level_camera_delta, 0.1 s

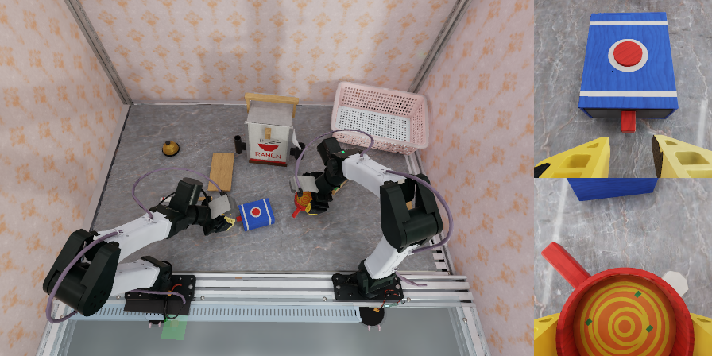R 134 872 433, -47 88 -5, -15 -2 99, 72. L -112 876 369, 71 66 23, 31 -1 -95, 27. Camera 939, 1 86 50, 100 -1 0

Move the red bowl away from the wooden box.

R495492485496480503459 L500500500500500500501
